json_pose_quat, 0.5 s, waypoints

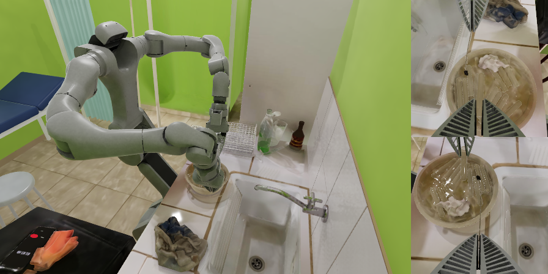R 496 -213 110, -4 41 -91, 100 8 -1, 2. L 449 -40 120, 8 -47 -88, -99 -17 0, 9. Camera 684 -806 777, -28 78 -56, 94 34 0
{"right": {"position": [0.496, -0.213, 0.110], "rotation": [0.156, -0.665, -0.717, -0.138], "gripper": 0.002}, "left": {"position": [0.449, -0.040, 0.120], "rotation": [0.161, 0.742, -0.623, 0.189], "gripper": 0.009}}

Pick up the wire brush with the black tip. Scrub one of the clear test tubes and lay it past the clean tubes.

{"right": {"position": [0.513, -0.225, 0.120], "rotation": [0.160, -0.610, -0.765, -0.129], "gripper": 0.000}, "left": {"position": [0.456, -0.028, 0.129], "rotation": [0.190, 0.723, -0.628, 0.214], "gripper": 0.000}}
